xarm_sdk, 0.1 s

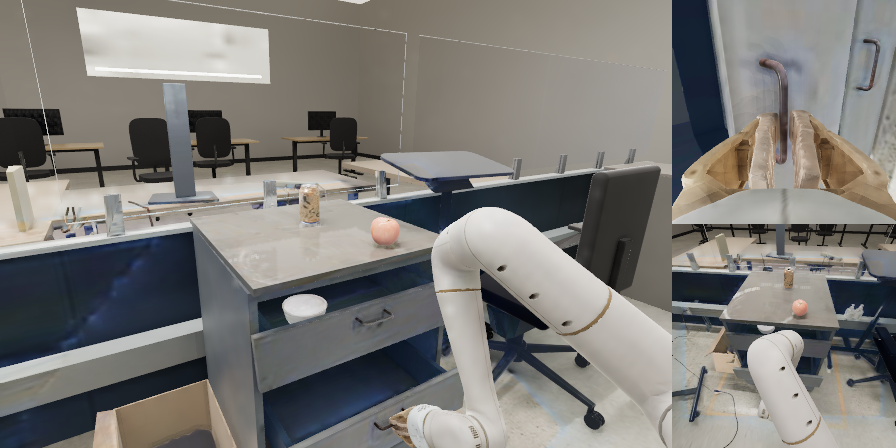R 556 31 -403, 81 -10 -58, -57 7 -82, 7. Camera 51 634 350, 75 -60 -28, -62 -78 1
arm.set_servo_cartesian([555.9, 31.0, -402.7, -125.2, -0.1, -97.3])
arm.set_gripper_position(34)

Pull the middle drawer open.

arm.set_servo_cartesian([541.0, 32.5, -401.6, -125.6, -0.1, -97.3])
arm.set_gripper_position(0)
